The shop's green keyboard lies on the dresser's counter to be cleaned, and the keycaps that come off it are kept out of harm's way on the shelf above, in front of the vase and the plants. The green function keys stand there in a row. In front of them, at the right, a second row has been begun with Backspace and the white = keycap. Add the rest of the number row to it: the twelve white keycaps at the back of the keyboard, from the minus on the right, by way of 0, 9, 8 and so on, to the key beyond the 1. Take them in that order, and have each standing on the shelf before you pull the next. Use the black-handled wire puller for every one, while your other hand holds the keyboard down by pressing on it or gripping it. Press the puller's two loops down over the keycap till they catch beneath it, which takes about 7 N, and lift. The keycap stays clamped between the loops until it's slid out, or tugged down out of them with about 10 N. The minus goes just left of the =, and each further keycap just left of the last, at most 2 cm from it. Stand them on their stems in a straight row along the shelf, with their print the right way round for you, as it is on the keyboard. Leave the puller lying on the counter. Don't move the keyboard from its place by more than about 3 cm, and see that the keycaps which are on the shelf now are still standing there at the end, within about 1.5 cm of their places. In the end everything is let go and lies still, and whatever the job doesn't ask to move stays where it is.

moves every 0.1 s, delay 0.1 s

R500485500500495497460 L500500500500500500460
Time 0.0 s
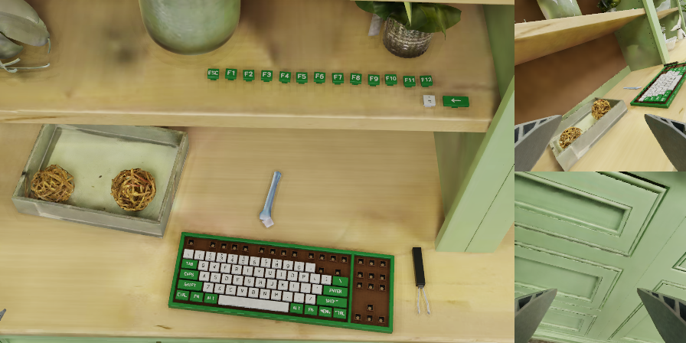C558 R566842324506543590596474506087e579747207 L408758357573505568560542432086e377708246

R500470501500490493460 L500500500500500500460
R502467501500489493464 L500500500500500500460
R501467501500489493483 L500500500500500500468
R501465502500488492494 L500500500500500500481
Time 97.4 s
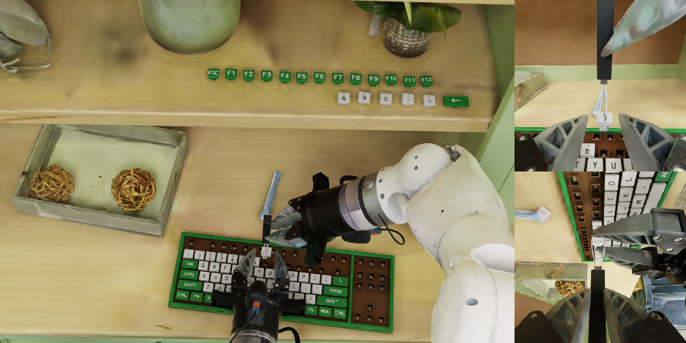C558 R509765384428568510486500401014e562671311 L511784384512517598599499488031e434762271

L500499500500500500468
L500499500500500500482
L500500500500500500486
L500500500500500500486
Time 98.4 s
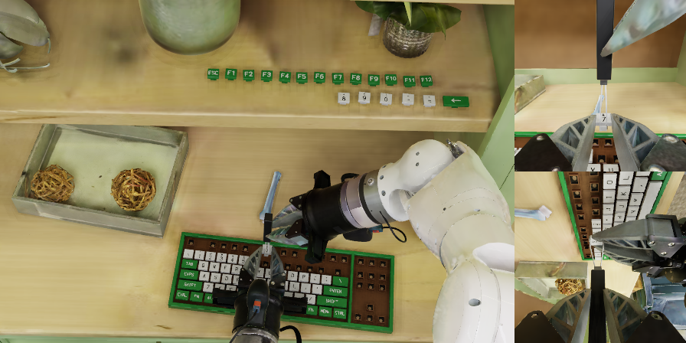C558 R510763384428569510486499401014e563670310 L511782384512516598599498488015e433762271

R499493501 L496500479
L497489472
L496481471501501500490
L497485480
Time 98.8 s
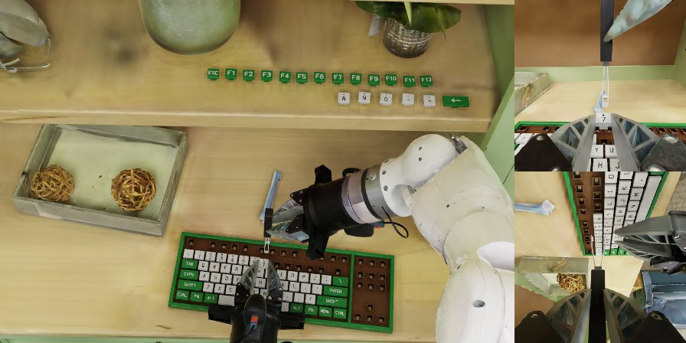C558 R510760384428568510486500401014e563668310 L510780376512517598599499488015e430762267

R498502500 L497480491502501500490
R497505501 L495470497503500500490
R497506501 L495464499504500499490
R496506501 L495462500504501499490
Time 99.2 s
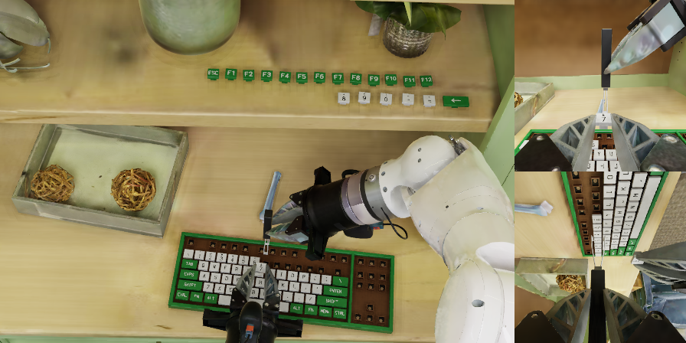C558 R509761384428568510486499401014e563669310 L508771372513515598599499487015e427762266

R496506501 L495461501503501500490
R496506501 L495461502503500500490
R496506501 L497461503503500499490
R496506501 L499462503503500499490
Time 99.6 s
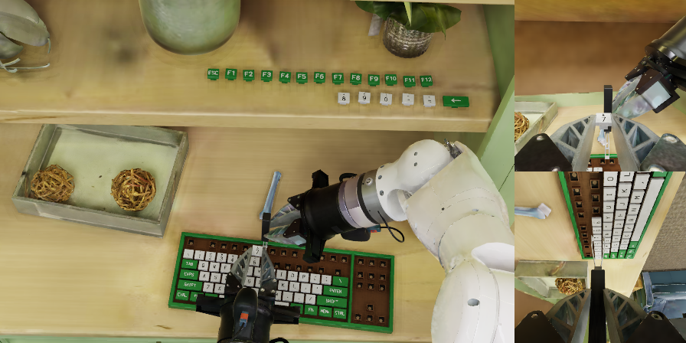C558 R509764384428568510486499401014e562670310 L507756372513511598599500486015e425760268

R496506501 L500461504503500499490
R496506501 L505461505
R495506501 L507460507503500499490
R496506501 L508460507503500498490e519501511
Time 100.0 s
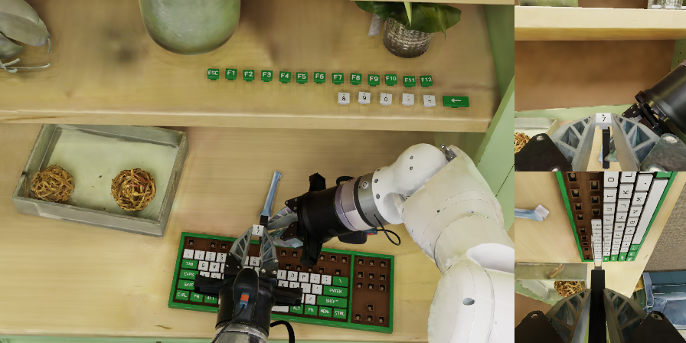C558 R508766384428568510486499401014e562672311 L507742374513509599599501487015e428760272

R496506501 L511464509e524500513
R496506501 L516464510
R495506501 L516465511502499499490
R496506501 L517467513
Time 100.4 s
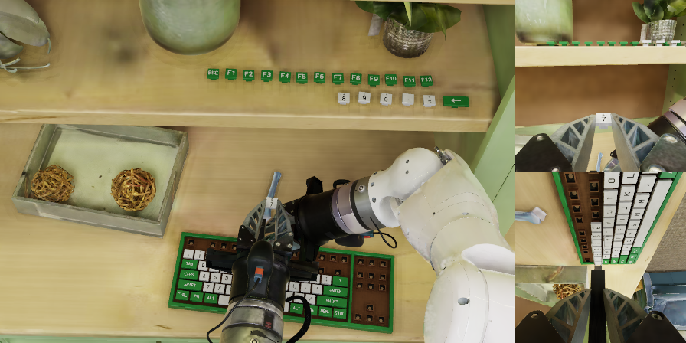C558 R507769384428568510486499401014e561673312 L512728377513507599599500487015e437759278

R496506501 L520470514
R496506501 L520470513500499499490
R495506501 L520471515499498499490
R496506501 L520471517
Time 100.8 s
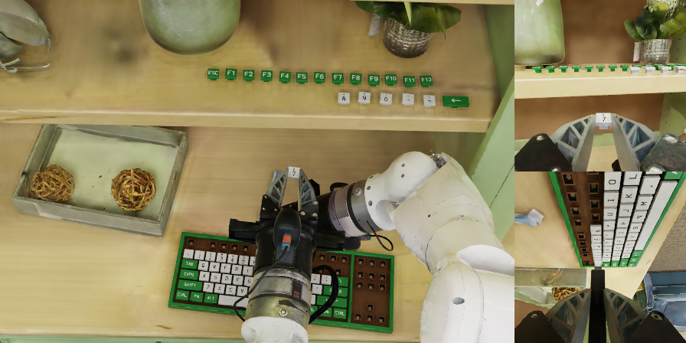C558 R506771384428568510486499401014e561675312 L519717383511507599599501488015e449755286

R496506501 L520472517499499500490
R497503501 L515480524498498500490
R497501501 L512486530497497499490
R498500502 L508490530496497499490
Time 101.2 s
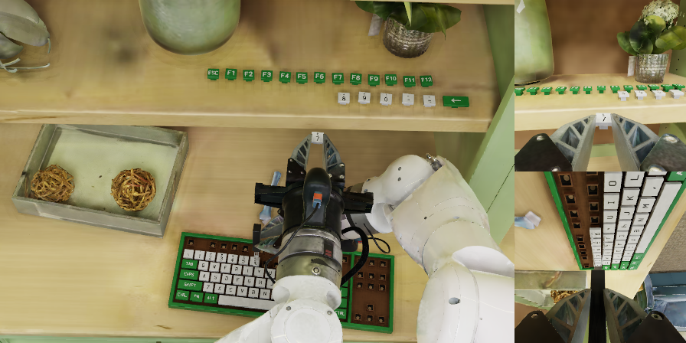C558 R505773384428568510486499401014e560676313 L526709392509510599600500491015e461748292

R498500501 L506492518498498499490
R498500501 L503496515498498500490
R498499500 L502500517497498500490e502484513
L502499516e499484514
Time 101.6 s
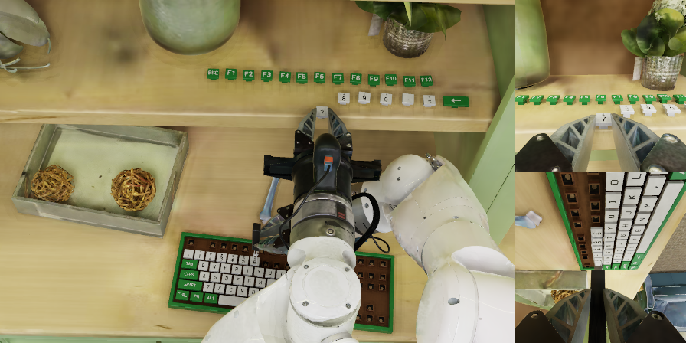C558 R505773385428568510486499401014e560677313 L528708400505514599600499495015e467742297

L499497513499499501490
L499500511
L500499509499499500490
L502499506
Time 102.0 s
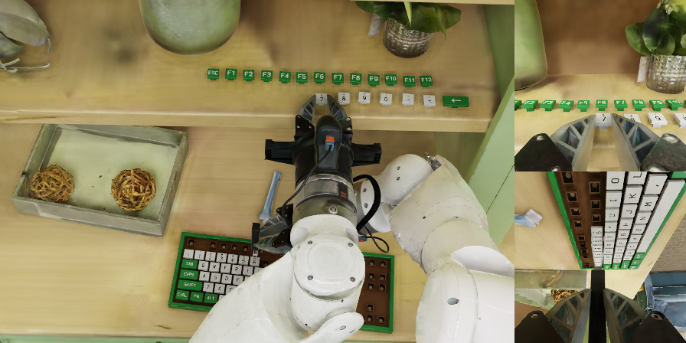C558 R505773385428568510486500401014e560676313 L528708405504517599600500496015e466737300

L502501503e497494505
L501504501e494496505
L498505502
L499505502
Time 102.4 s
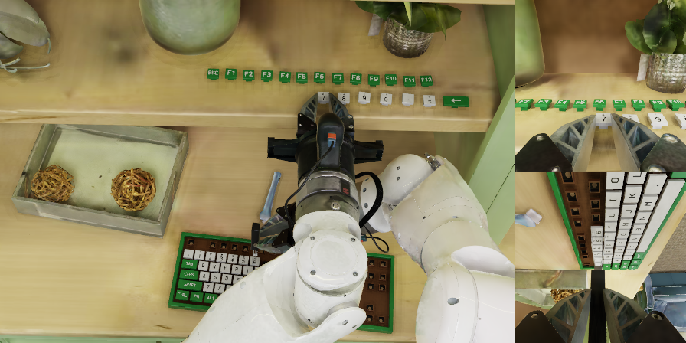C558 R505773385428568510486500401014e560676313 L529709406504517598600500496015e466736302

L500503502
hold
hold
hold
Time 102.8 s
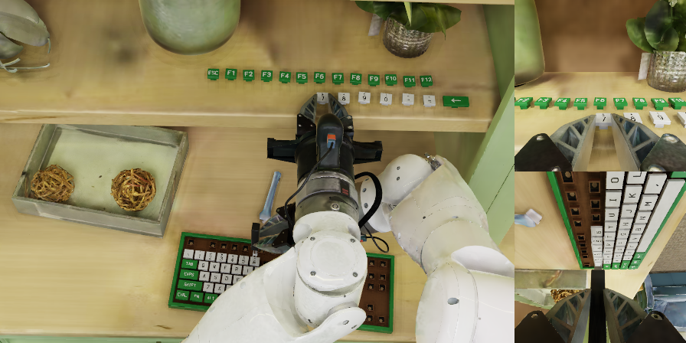C558 R505773385428568510486500401014e560676313 L529709407503517599600500497015e465736302

hold
L499501500500500500514
L499501500500500500508
hold
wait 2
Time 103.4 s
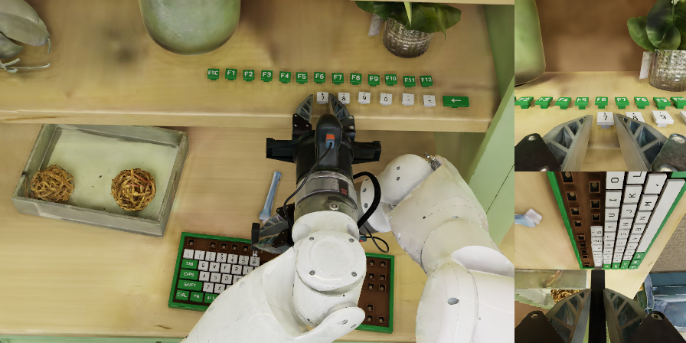C558 R505773385428568510486500401014e560676313 L528710407503517599600500497022e465736302

hold
L501496495
L500493491
L500493481502501499500
L500495473504503499500
L496503469505504500500
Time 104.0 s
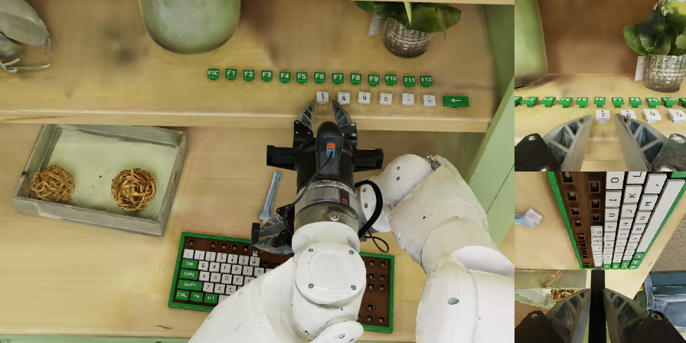C558 R505773385428568510486500401014e560676313 L529708401505515599600499495022e464739300

L490508467505503500500
L489509467505503500500
L485516475503503500500
L479523482
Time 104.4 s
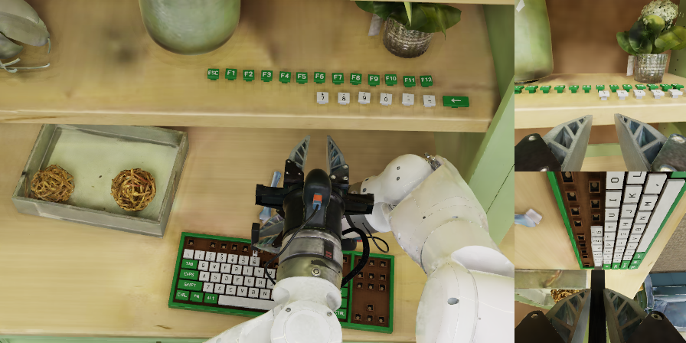C558 R505773385428568510486500401014e560676313 L526710389511508599599499489022e455747294

L476526486
L486516491501501501500e485513484
L486517493e484513482
L480523491
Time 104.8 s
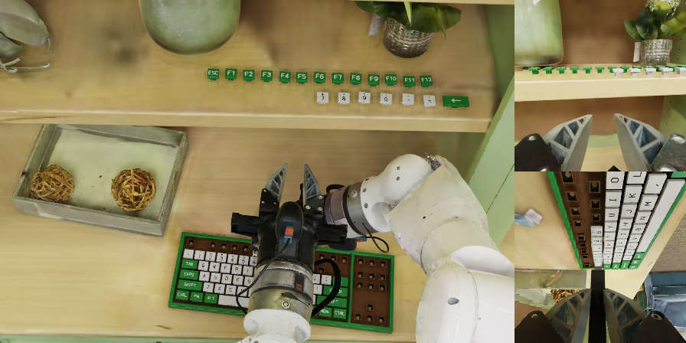C558 R505773385428568510486500401014e560676313 L519719383512507599599500488022e445753288

L475528489499500500500
L485518493
L486518494499500501500
L484523492499501500500
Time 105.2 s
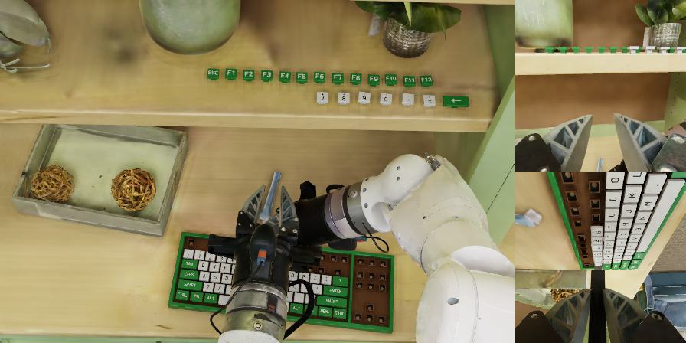C558 R505773385428568510486500401014e560676313 L511728380513508599599500487022e436757281

L480531490498501501500
L486519494
L489521495498500501500
L490527494497501500500
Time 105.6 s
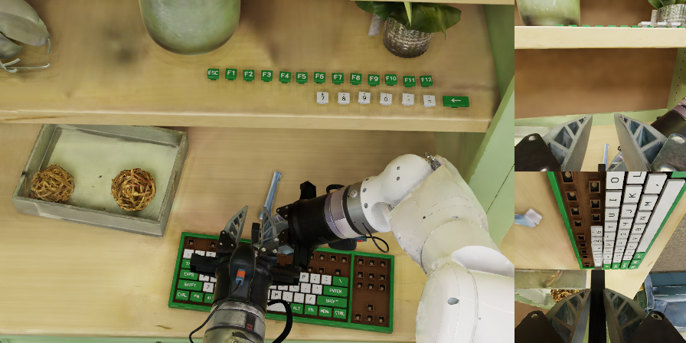C558 R505773385428568510486500401014e560676313 L505737377514510599599500486022e427758275

L487536493495501501500
L491521496
L495522498497501501500
L497529498495501501500
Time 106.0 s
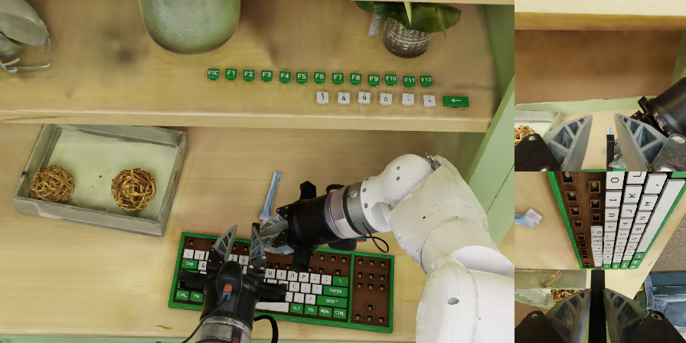C558 R505773385428568510486500401014e560676313 L502748375515515598599500485022e421758271

L494539497493501502500
L497524498496501501500
L499524500495500501500
L502531501493501501500
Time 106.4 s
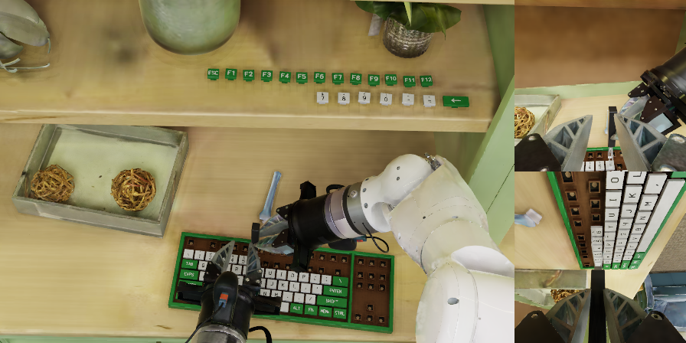C558 R505773385428568510486500401014e560676313 L501759374516523596599500483022e419758268

L503537500492501501500
L501522501495500501500
L502522501495500501500
L504529501494501501500
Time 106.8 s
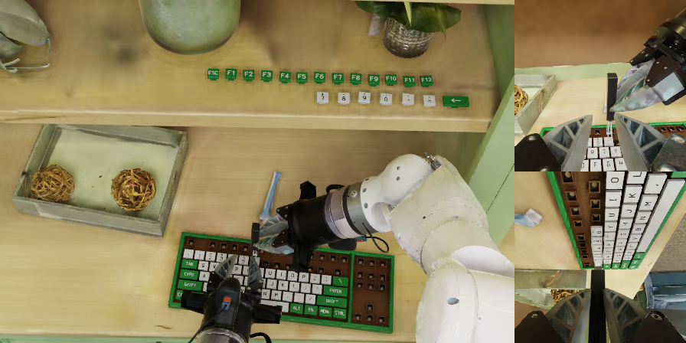C558 R505773385428568510486500401014e560676313 L502771374517532593598500482022e420758268

L504532501493501501500
L503523500494501501500
L503518501496501501500
L502515502497500500500
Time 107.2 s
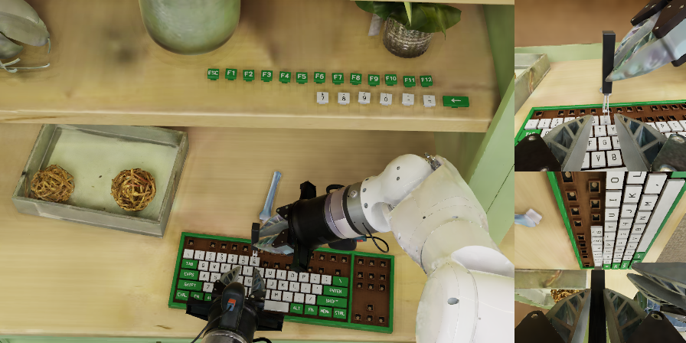C558 R505773385428568510486500401014e560676313 L503782374518540590598500480022e421759268

L502513502497500500500e506503498
L502510501
L501509501498500500500
L501508501
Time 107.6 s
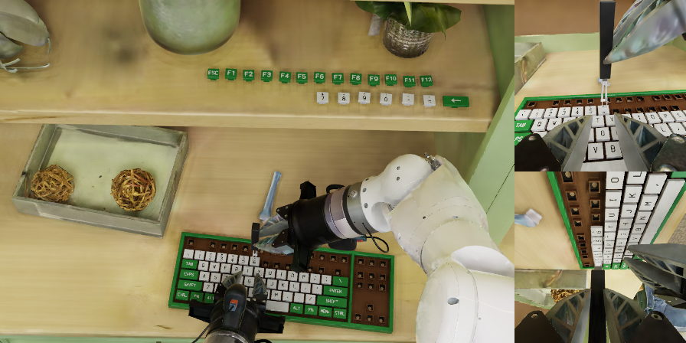C558 R505773385428568510486500401014e560676313 L504788375519543588598499480022e423760267

L501506501498500500500
L501506501
L501506501498500500500
L501504501
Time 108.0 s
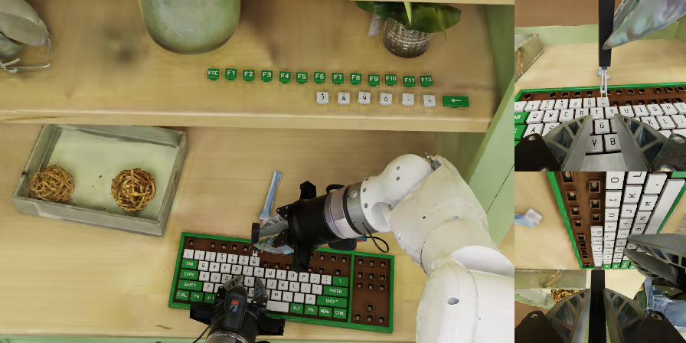C558 R505773385428568510486500401014e560676313 L504791374519546587598499480022e423760267

L501500502
L500498502
L500498502
L500498502
L500498501
hold
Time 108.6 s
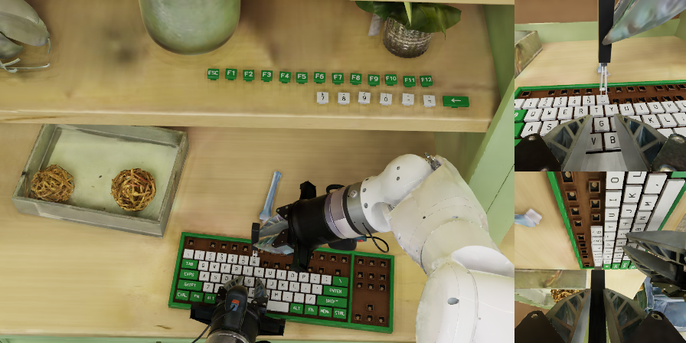C558 R505773385428568510486500401014e560676313 L504792375519547586598499480022e424760267

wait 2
R500502501 L500504501500500500509
R500504501 L500508501500500500509
R499505500 L500508500500500500506
R499505500 L501507499
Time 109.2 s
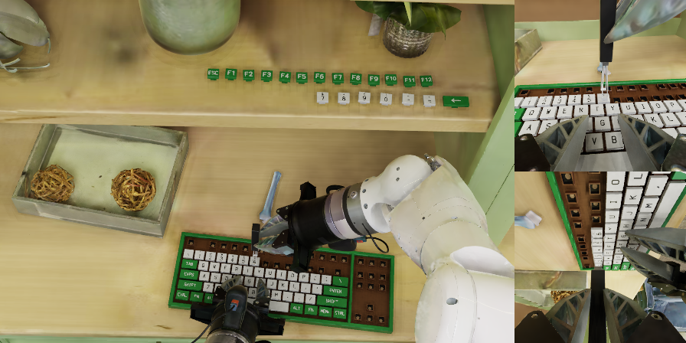C558 R505774385428568510486499401014e560677313 L504793375519547586598499480030e424760268

R500506501 L501506499
R500508501 L500506499
R500508500 L500504499
R500509499 L500504498
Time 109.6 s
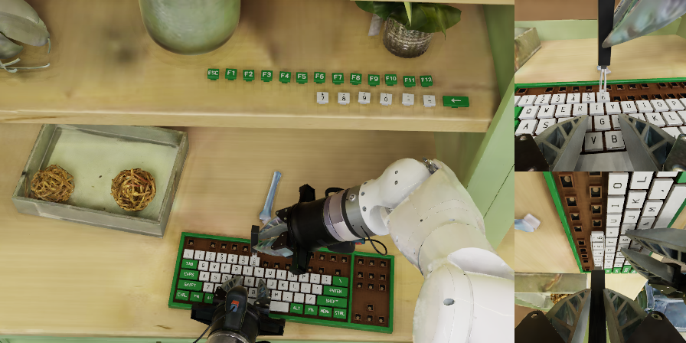C558 R505776385427568510486500401014e560679314 L504794376519546587598498480031e424760267

R501509499 L500504498
R501508498 L500504498
R501503500 L500504498
R501503499 L500504498
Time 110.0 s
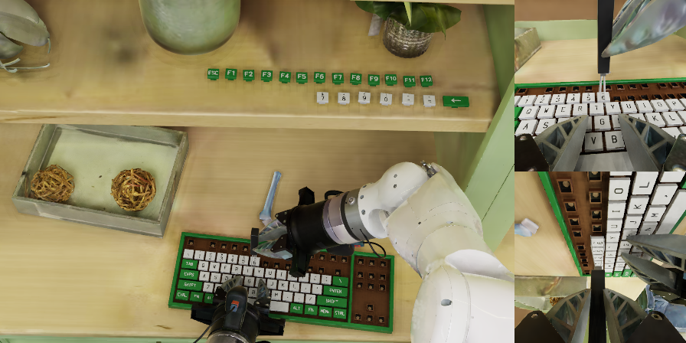C558 R505778385427568510486500401014e559680314 L504794376519546587598498480031e424760267

R500500499 L500504498
R500496499 L500503498
R501492499 L500503498
R501489500 L500503498
R501485500 L500503498
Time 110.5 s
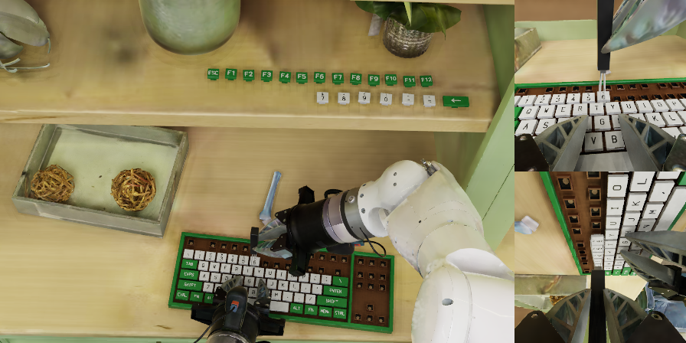C558 R504776385428568510486500401014e559679314 L504794376519546587598498480031e424760267

R501482500 L500503498
R502481501 L500499500502500500500
R502481501 L501495501505499500500
R502485500 L501491503507498499500
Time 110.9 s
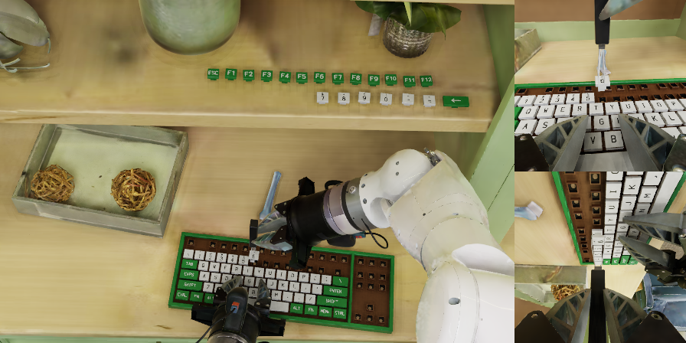C558 R504769385428568510487500401014e560674312 L505794375519544588598499480031e424760267

R502489500 L501488505507498499500
R502495500 L501488506507498499500
R502498500 L501487507508497499500
L501488509508497499500
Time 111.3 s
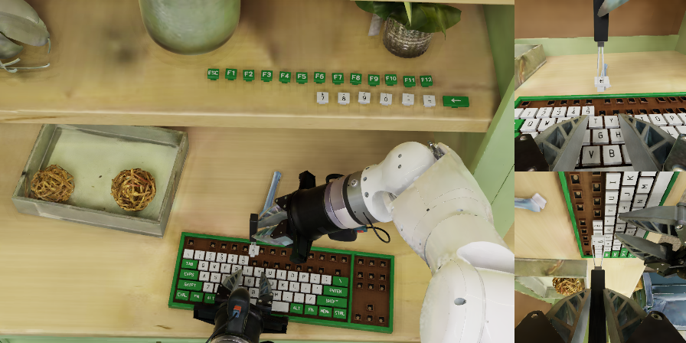C558 R504766385428568510487500401014e560672311 L505790377517535592598499483031e425761267

R502500500 L502489509507498499500
R502500500 L501489510507498499500
R502500500 L502490510506499499500
L501492508505499499500
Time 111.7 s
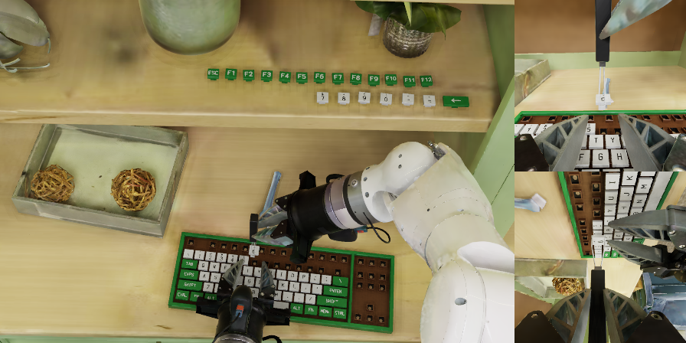C558 R504765385428568510487500401014e560671311 L506787381514526596599499486031e427761267

L501493506504499499500
L502494505503499499500
L501493506504499499500
L501492507504499499500
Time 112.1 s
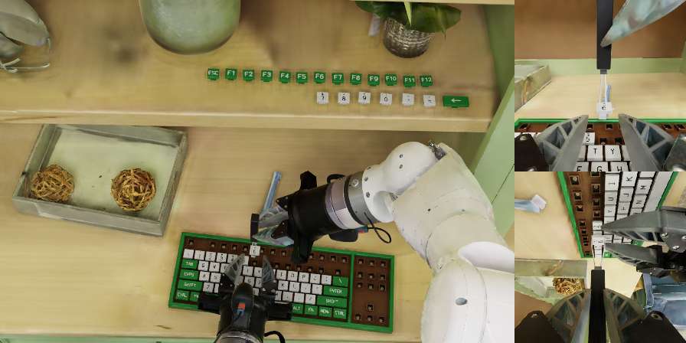C558 R504766385428568510486500401014e560671311 L506785383513521597599499487031e429761268

L501493507504499500500
L501494504
Re495500501 L501496502
Re495500501 L500496501
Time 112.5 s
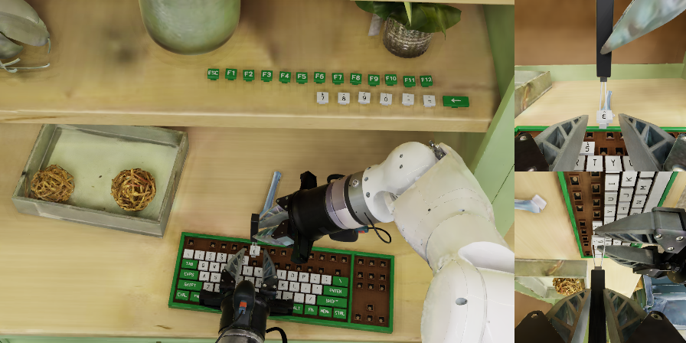C558 R505765385427568510486500401014e560671311 L506785384512517598599499488031e430761269

L500496502
L500496502
L500496501
L500496501
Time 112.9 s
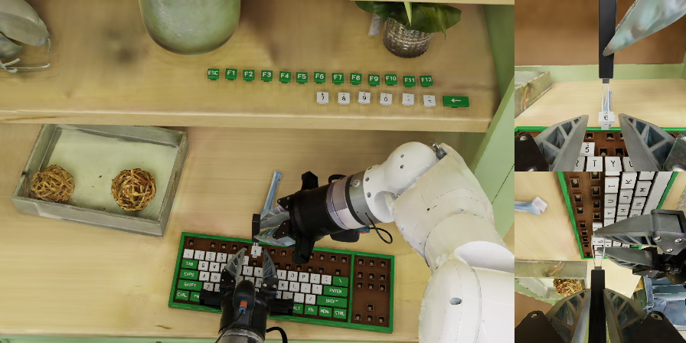C558 R505766385428568510486500401014e559671311 L506784384512517598599499488031e430761269

L500497501
L500498501
hold
hold
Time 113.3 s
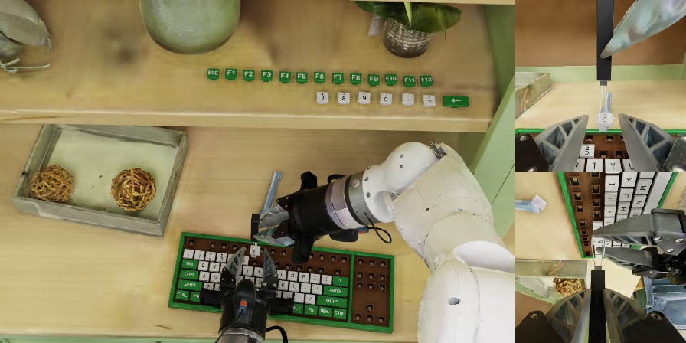C558 R505766385428568510486500401014e559671311 L506784385512517598599499488031e430761269

L500500500500500500468
L500500500500500500468
L500500500500500500482
L500500500500500500486
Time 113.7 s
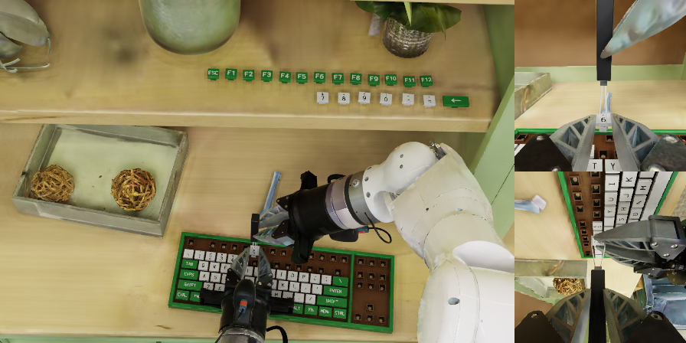C558 R505765385428568510486500401014e559671311 L506784385512517598599499488015e430761269

L500500500500500500486
L500500500500500500486
R500496500
R500491500
R500486501
R500483501 L499502499
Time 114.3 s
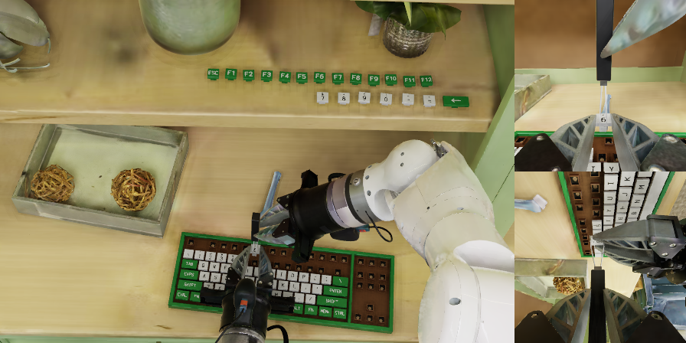C558 R505764385428569510486499401014e559670311 L507782385512516598599499488015e430761269

R499487502 L497502489
R500496501 L497497479
L497489472
L496482471
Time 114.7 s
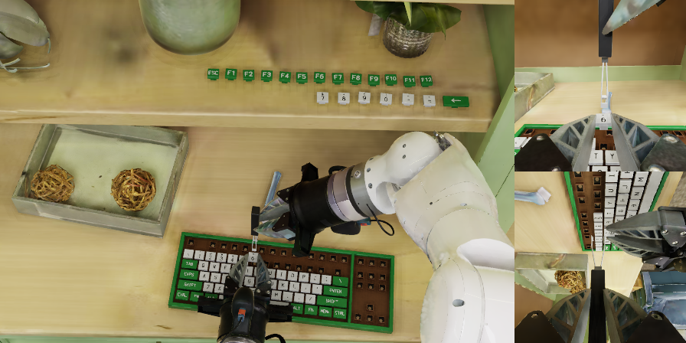C558 R505760385428568510486500401014e559668310 L505782379512517598599499488015e428762267

L497485481
R499503500 L497479491502501499490
R498505500 L495469496503501500490
R498506501 L495464498503501500490
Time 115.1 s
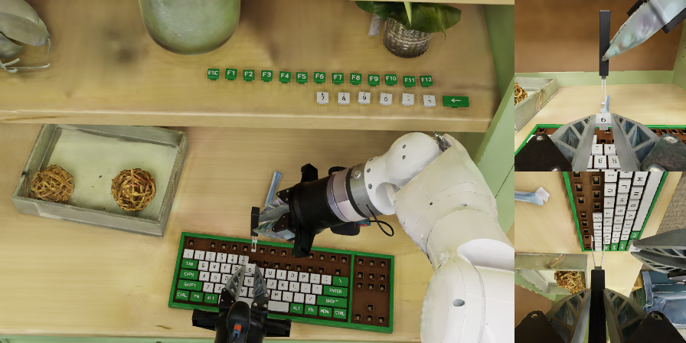C558 R504761385428568510486499401014e559668310 L504774373513516598599499487015e424761264

R497506501 L495463500504500499490
R496506501 L495461502504500499490
R496506501 L495462502503501500490
R497506502 L496461503503500500490
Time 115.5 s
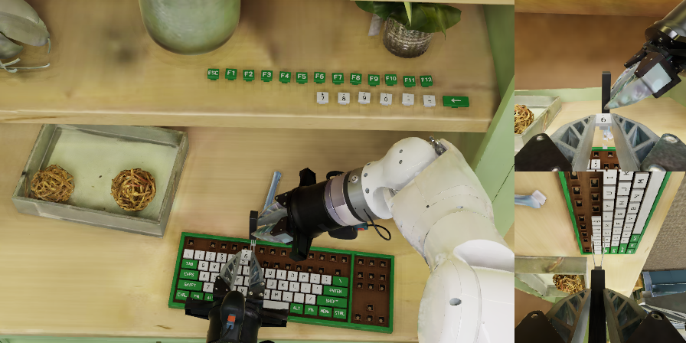C558 R504763385428568510486499401014e559670311 L503760372514512598599499486015e421760265

R497505502 L497461503503500500490
R496505501 L500460503503500499490
R496505501 L503460505503500499490e510501508
R496506501 L506461506503500499490
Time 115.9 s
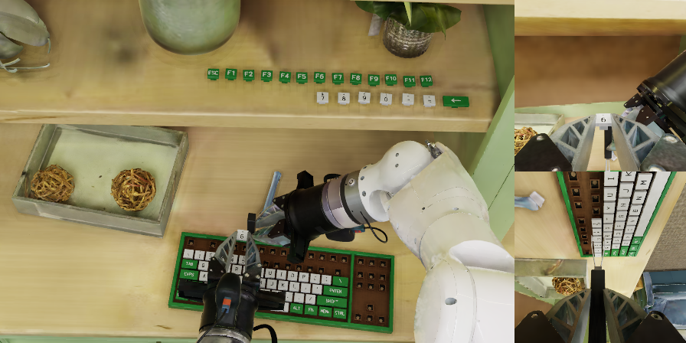C558 R503766385428568510486499401014e558671312 L501746374513509599599501487015e422759268

R497506502 L507461507503500498490
R496506502 L510462509
R496506502 L513463510
R496505501 L514464511
